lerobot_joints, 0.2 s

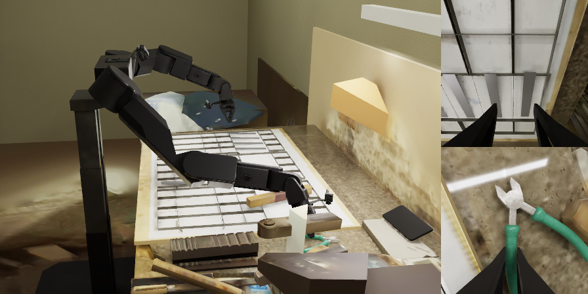R joints -48 25 26 -38 -21 -20 61, 599 -472 3, 29 -41 -86, -38 -88 29, 12. L joints 80 -60 -105 62 -83 0 59, 490 507 89, 13 -1 -99, 2 100 -1, 43. Camera 129 -1758 781, 13 93 -34, 99 -14 0
{"right_j1.pos": -47.6, "right_j2.pos": 25.1, "right_j3.pos": 26.2, "right_j4.pos": -37.7, "right_j5.pos": -21.4, "right_j6.pos": -19.7, "right_j7.pos": 60.7, "right_grip.pos": 12, "left_j1.pos": 79.6, "left_j2.pos": -60.4, "left_j3.pos": -104.6, "left_j4.pos": 62.3, "left_j5.pos": -82.8, "left_j6.pos": 0.1, "left_j7.pos": 58.9, "left_grip.pos": 43}

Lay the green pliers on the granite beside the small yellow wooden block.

{"right_j1.pos": -47.7, "right_j2.pos": 25.2, "right_j3.pos": 26.2, "right_j4.pos": -37.9, "right_j5.pos": -21.5, "right_j6.pos": -19.7, "right_j7.pos": 60.8, "right_grip.pos": 30, "left_j1.pos": 79.6, "left_j2.pos": -60.4, "left_j3.pos": -104.6, "left_j4.pos": 62.3, "left_j5.pos": -82.8, "left_j6.pos": 0.1, "left_j7.pos": 58.9, "left_grip.pos": 44}
